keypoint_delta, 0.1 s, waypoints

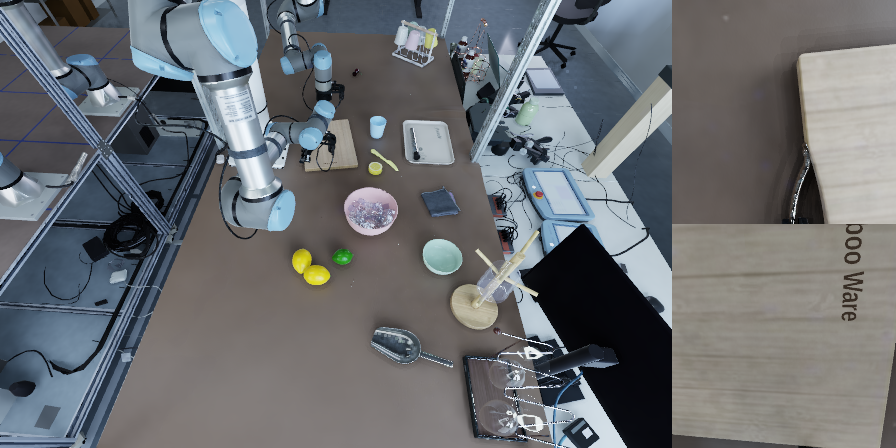R -152 977 1035, -36 93 10, 6 13 -99, 0. L -58 985 1347, 0 100 -1, 0 -1 -100, 8. Camera 1002, 0 82 58, 100 0 0

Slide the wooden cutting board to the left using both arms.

R500500512 L502504512499500496501500504
